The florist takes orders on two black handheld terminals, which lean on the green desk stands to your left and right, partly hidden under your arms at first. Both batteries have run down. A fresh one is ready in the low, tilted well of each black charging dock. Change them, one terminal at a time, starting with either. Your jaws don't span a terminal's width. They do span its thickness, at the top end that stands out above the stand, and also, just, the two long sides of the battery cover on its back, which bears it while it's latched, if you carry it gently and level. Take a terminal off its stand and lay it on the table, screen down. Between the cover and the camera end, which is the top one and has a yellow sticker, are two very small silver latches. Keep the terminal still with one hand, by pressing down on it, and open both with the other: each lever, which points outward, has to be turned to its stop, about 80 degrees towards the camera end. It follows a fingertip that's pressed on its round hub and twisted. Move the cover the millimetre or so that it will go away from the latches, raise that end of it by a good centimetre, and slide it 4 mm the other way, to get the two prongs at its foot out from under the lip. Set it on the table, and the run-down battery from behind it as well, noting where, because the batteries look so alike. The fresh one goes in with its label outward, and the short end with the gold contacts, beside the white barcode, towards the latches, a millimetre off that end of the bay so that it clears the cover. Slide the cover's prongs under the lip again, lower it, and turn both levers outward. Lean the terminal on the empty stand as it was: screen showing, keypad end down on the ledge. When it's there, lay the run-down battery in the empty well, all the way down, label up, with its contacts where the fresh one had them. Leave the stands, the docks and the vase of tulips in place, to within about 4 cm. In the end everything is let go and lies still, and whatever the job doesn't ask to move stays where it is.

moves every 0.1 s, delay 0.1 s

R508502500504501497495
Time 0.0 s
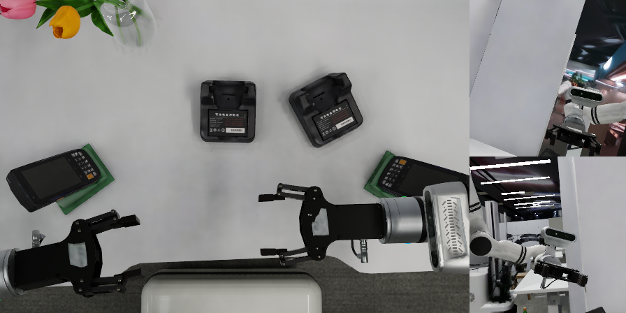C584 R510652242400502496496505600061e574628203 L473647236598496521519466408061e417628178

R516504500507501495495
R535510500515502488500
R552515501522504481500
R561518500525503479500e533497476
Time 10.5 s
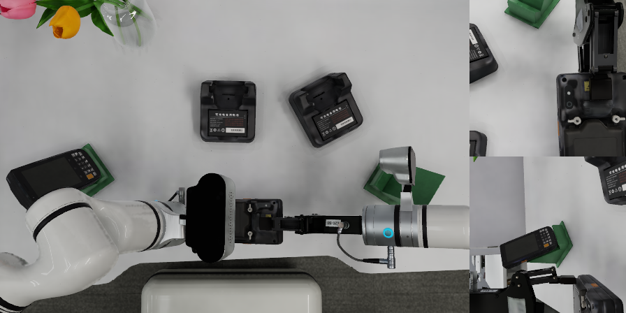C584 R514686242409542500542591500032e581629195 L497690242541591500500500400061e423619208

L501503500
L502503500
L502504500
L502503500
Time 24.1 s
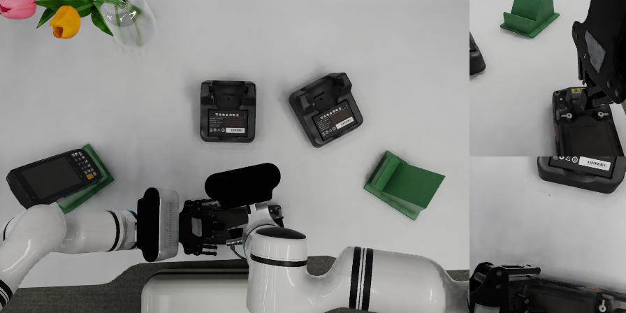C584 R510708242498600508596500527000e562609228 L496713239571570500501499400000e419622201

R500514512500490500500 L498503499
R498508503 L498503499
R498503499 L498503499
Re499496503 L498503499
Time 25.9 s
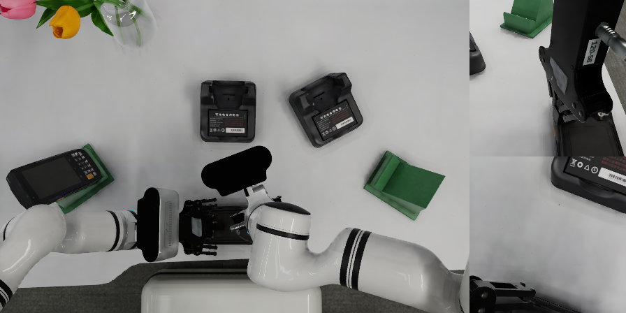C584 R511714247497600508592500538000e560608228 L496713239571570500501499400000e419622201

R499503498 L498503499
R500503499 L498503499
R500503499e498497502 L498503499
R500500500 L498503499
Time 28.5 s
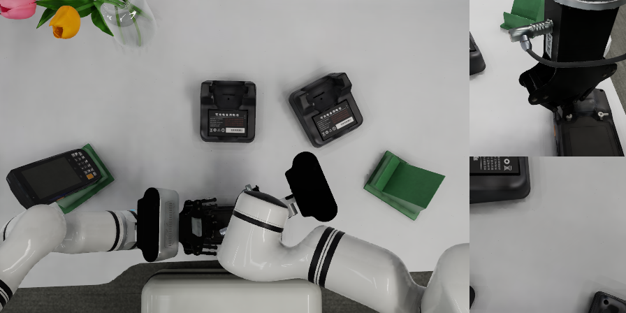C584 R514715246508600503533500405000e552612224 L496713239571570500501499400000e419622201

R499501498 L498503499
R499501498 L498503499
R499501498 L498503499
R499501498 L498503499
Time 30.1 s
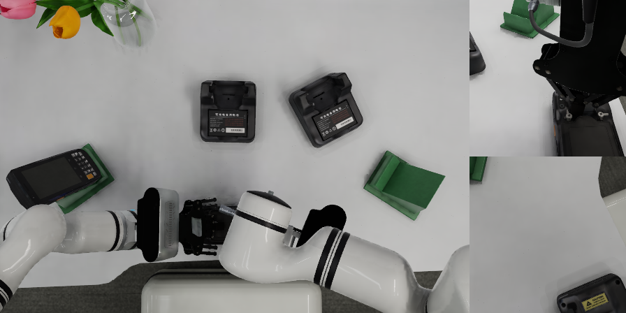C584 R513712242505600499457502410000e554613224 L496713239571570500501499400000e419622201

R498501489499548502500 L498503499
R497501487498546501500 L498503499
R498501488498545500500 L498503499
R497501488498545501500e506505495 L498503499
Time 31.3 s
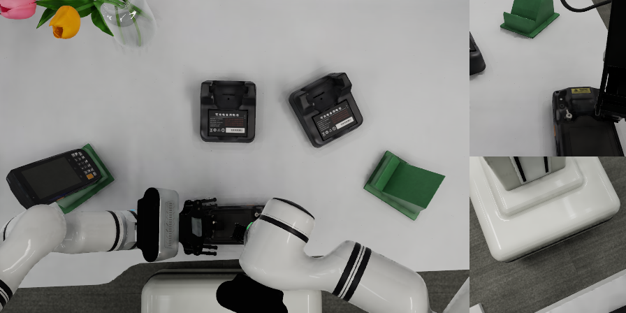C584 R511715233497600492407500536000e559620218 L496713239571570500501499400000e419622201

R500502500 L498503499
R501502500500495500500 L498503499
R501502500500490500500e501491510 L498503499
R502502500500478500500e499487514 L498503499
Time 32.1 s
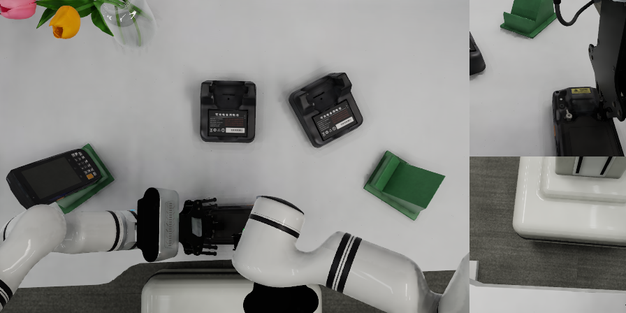C584 R512715233502600491403500474000e557614223 L496713239571570500501499400000e419622201

R502502501501465500500 L498503499
R502502501501465500500 L498503499
R501502501500465500500 L498503499
R501501502500465500500e494490507 L498503499
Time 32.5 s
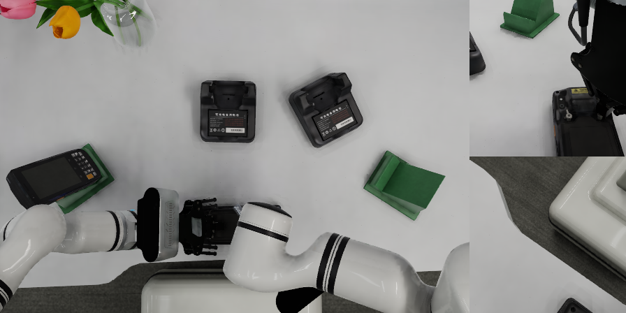C584 R513715234506600494427500432000e555612225 L496713239571570500501499400000e419622201

R501502502500465500500e495490507 L498503499
R500502501500471500500 L498503499
R500502501500477500500 L498503499
R500502500500488501500 L498503499
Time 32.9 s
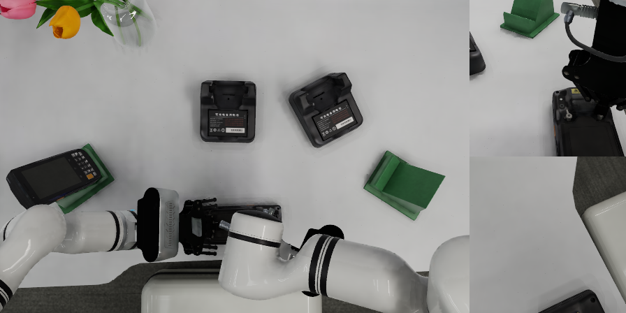C584 R514715235509600497466500406000e552608227 L496713239571570500501499400000e419622201

L498503499
L498503499
L498503499
L498503499
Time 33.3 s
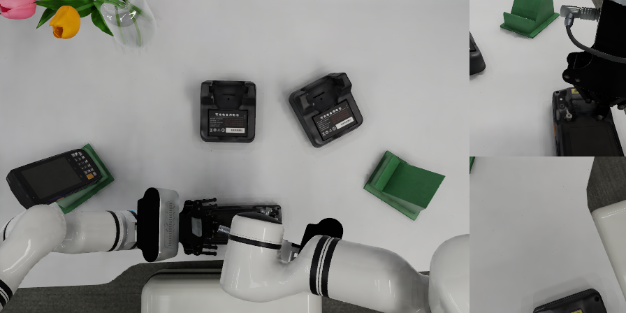C584 R514715235508600498472500404000e553608228 L496713239571570500501499400000e419622201

L498503499
L498503499
L498503499
R500501499500497500500 L498503499
R500501500500494500500 L498503499
R501496500500491500500 L498503499
R501492500500490500500 L498503499
R508481501500495500500 L498502499
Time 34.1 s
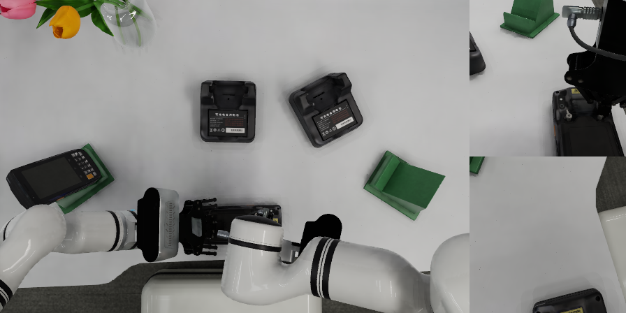C584 R513714235508600498482500402000e554607229 L496713239571570500501499400000e419622201

R517471502 L498501499
R531461505501503499500 L499497499501500503500
R541456505501505499500 L499493500501500506500
R548453505500505499500 L500493502501501514540
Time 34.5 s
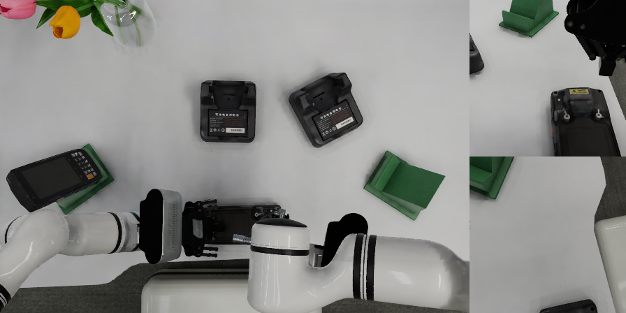C584 R523698235508600498482500402000e565599233 L497711238568573500502498400000e418619203

R531473505500504499500 L501495505502501515540
R531473505501504499500 L505493506504504516540
R519480500 L500496505502501515531
R530474504501504499500 L507494506504504522518
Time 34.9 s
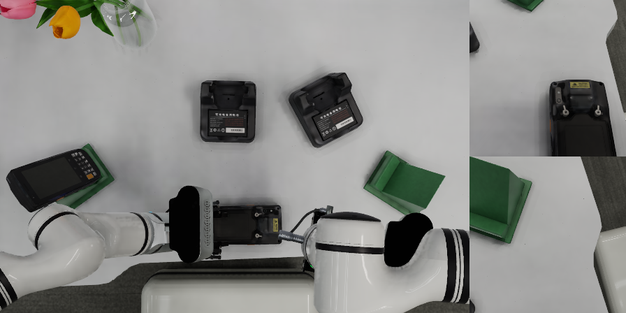C584 R533687236508600498478500402000e577591235 L497710238552586499504497400048e419612213

R518481501 L502498504502502520507
R529475504500504498500 L513493505504506525500
R524475500500503500500 L503500503502501530500
R524479503501503499500e521489491 L515497499502505524500e579493503
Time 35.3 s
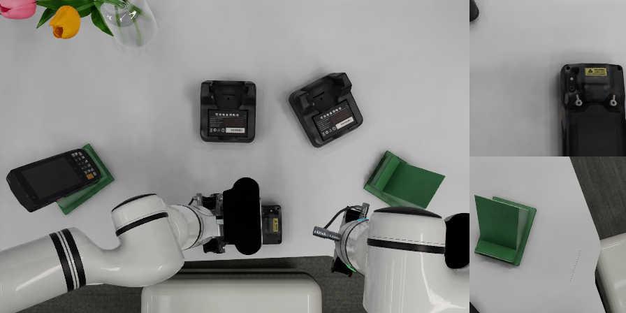C584 R544676237508600498473500404000e587584233 L499709241513599500504500400060e439605225

R512490501e510498495 L505503498500502514500
R505498500 L506504495500502505500
L501503499
L502501499
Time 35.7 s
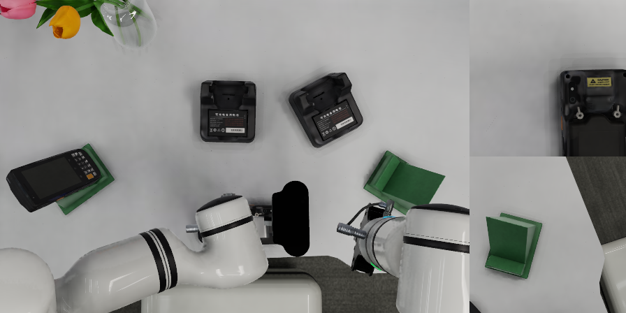C584 R546674237508600498472500404000e591582232 L500710240500600500502500400060e455604225

hold
hold
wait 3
L500502500
L500503499
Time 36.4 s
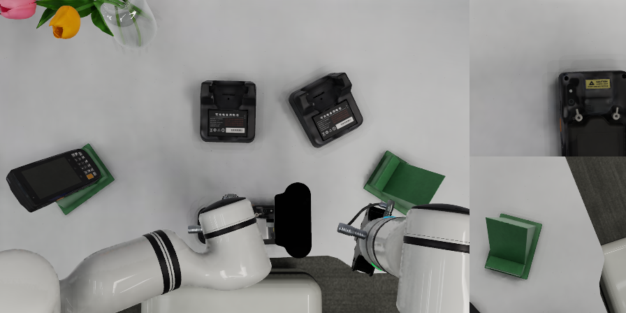C584 R547674237508600498472500404000e591582232 L500711240500600500502500400060e456604225

L501504498
L501506497
L500504497
L500503498
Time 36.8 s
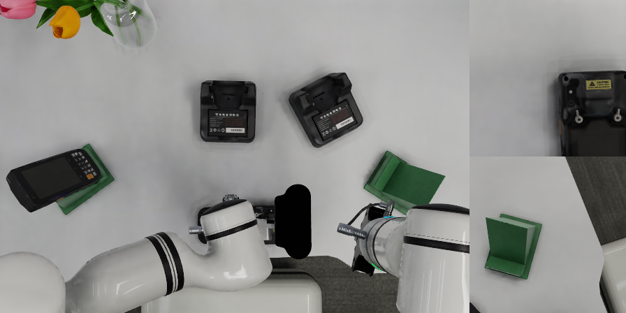C584 R547674237508600498472500404000e591582232 L500712240499600500502500400060e457605224

L500504499
L500504499e502497502
L501504499e502496502
L502503502
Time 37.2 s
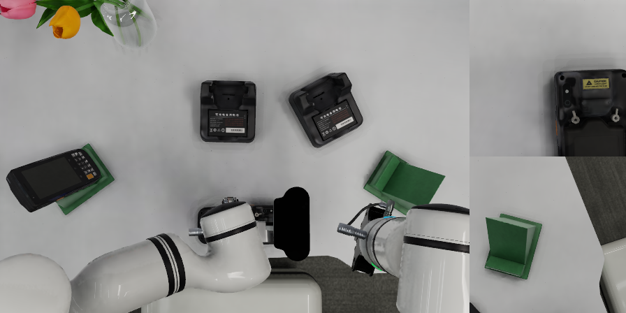C584 R547674237508600498472500404000e591582232 L500714239499600500502500400060e458605224

L501504500
L501503498
L501503499
L500502499
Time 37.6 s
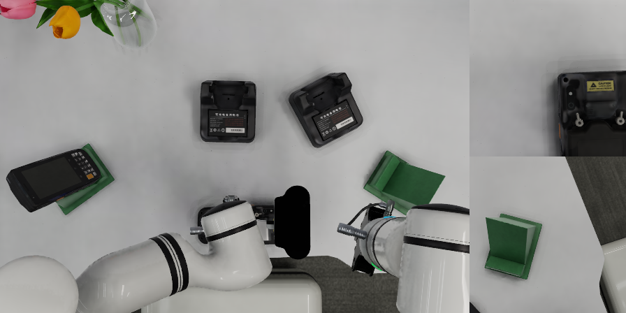C584 R547674237508600498472500404000e591582232 L501715240499600500502500400060e458605224

hold
hold
hold
hold
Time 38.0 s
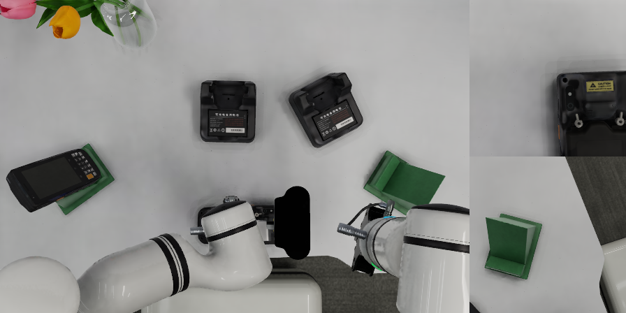C584 R547674237508600498472500404000e591582232 L501715239500600500502500400060e459605224

hold
L500500500500501500460
L500500500500501500460
L500500500500500500460
L500500500500500500460
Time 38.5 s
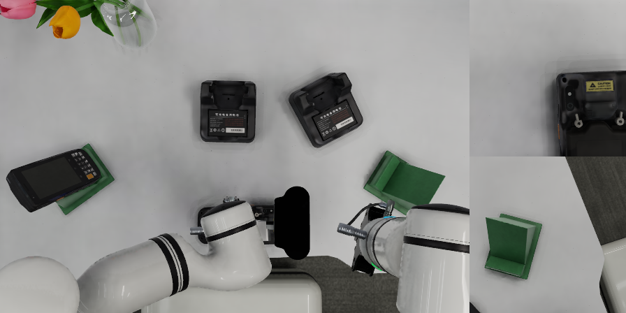C584 R547674237508600498472500404000e591582232 L501715239500600500501500400055e459605224

L500500500500500500460
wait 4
L499500500
hold
L498500501
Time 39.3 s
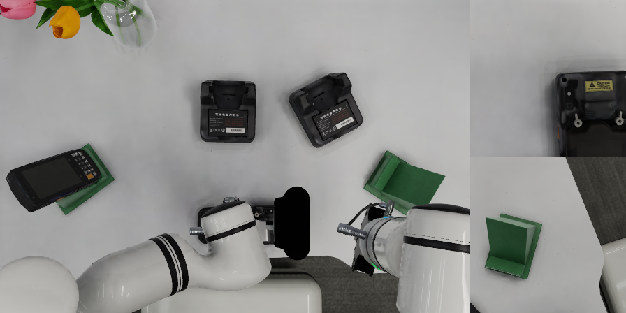C584 R547674237508600498472500404000e591582232 L500715239500600500501500400055e458605224

L498500501
L498499500500500497490
L498498500500500493490
L497498502500500491490
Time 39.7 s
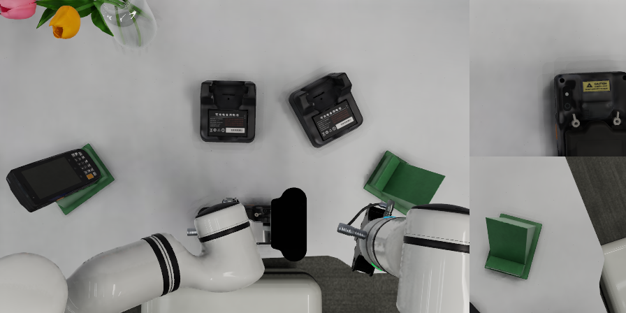C584 R547674237508600498472500404000e591582232 L501715239503600500501500400055e455605224

L497497503500500490490
L499498502500499492490
L499499502500499495490
L502499500
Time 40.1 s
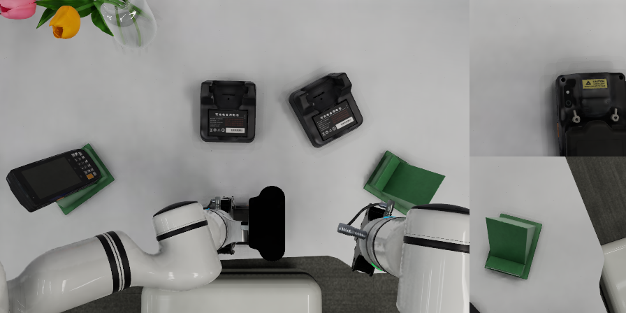C584 R547674237508600498472500404000e591582232 L500714239516599500501500400054e444606225

L504500500
L506500500
L507500499
L505499499
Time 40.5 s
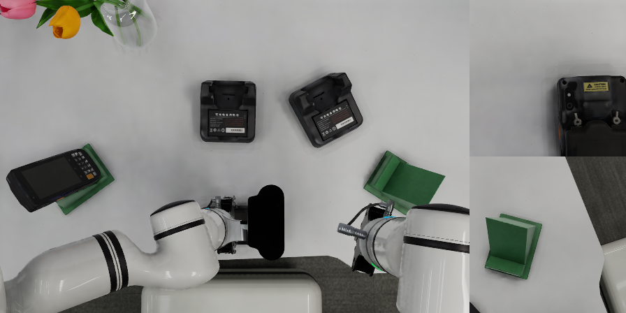C584 R547674237508600498472500404000e591582232 L501714240517599500502500400055e444606225

L503498499
L502494500
L501491500
L500490501
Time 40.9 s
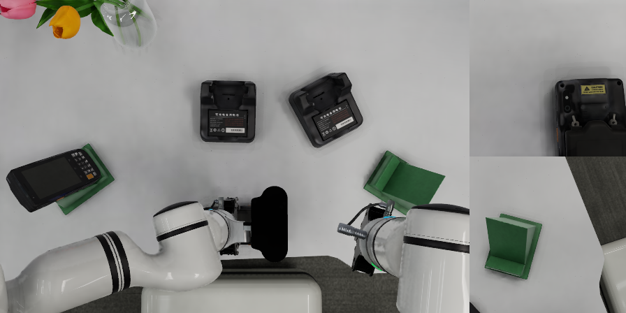C584 R547674237508600498472500404000e591582232 L502712239517599500501500400055e444605226

L499490501
L499494502
L500498502
hold
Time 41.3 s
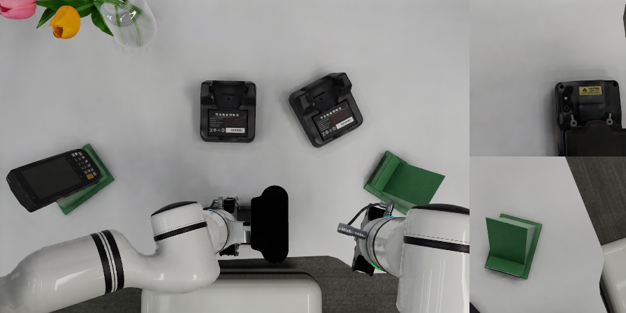C584 R547674237508600498472500404000e591582232 L502710239517599500501500400055e443604227

hold
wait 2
L494500504
L488500509500500502490
L477500520500499505490
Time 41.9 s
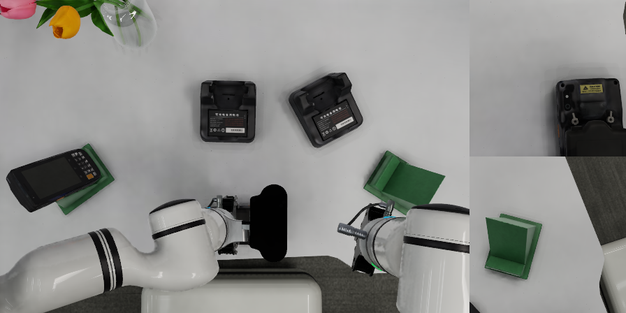C584 R547674237508600498472500404000e591582232 L501710240517599500501500400055e442603227

L470500526500500506490
L463500532501500507490
L460500533501500508490
L467504528500499507490
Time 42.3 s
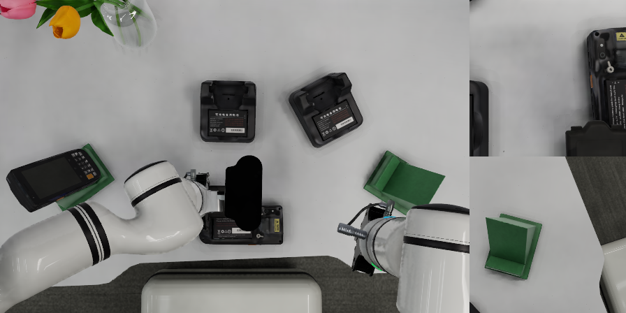C584 R547674237508600498472500404000e591582232 L484710253506600500500500400055e442602228

L476509521500499505490
L489517509
L496522503
L501519498
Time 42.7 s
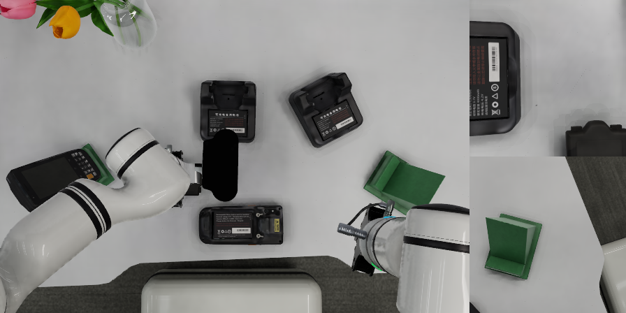C584 R547674237508600498472500404000e591582232 L477715259501600501500501400054e445603227

L502513497
L502508498
L501505499
L501503500
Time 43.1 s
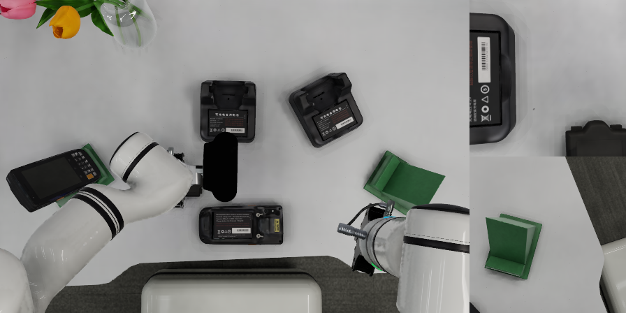C584 R547674237508600498472500404000e591582232 L477720259501600500500500400054e450606225

hold
hold
hold
hold
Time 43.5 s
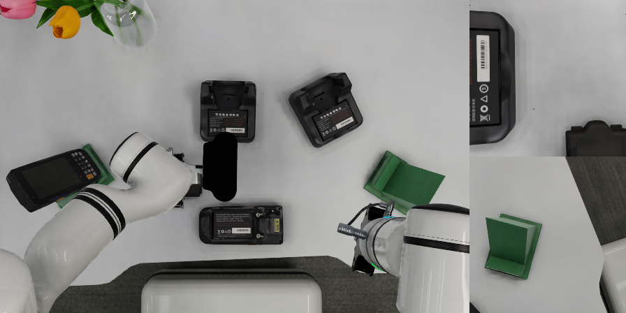C584 R547674237508600498472500404000e591582232 L477720259501600500501500400054e450607224

L501500500500500501514
L501500500500500501507
L501500499500501500505
hold
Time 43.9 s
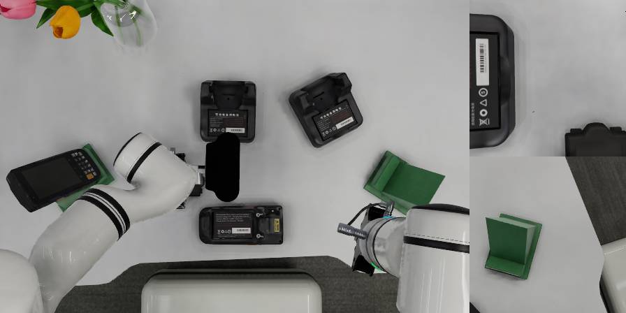C584 R547674237508600498472500404000e591582232 L478720258501600500500500400060e451607224

L497500501
hold
hold
hold
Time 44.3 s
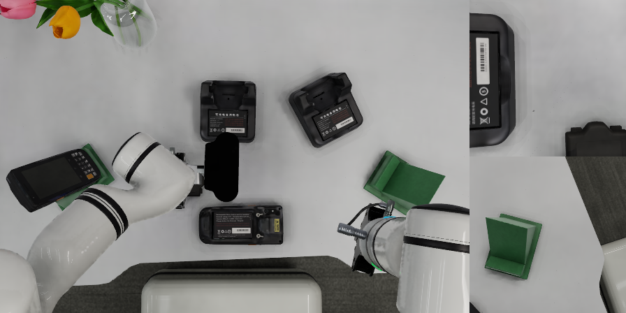C584 R547674237508600498472500404000e590583232 L477720259501600500500500400060e451607224

hold
R492505500500499501540 L500497499
R484511501500497501540 L500495500
R469520502500494502540 L498490501
R457527503500493504527 L498486501
R448531502500492505514 L498480496500499494500
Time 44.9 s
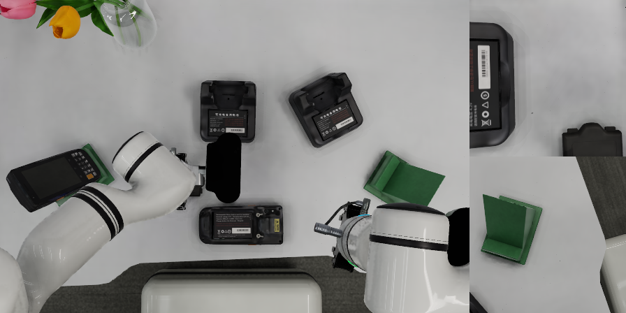C584 R536681238506600498478500402050e582588234 L478716258501600500500500400060e443604225

R447532502500491505506 L499476491500499488500
R443534501501490505500 L496477482499499476500
R441536501501491505500e453530495 L501478473499498465500
R442535500500491505500e453527491 L496483470498495464500
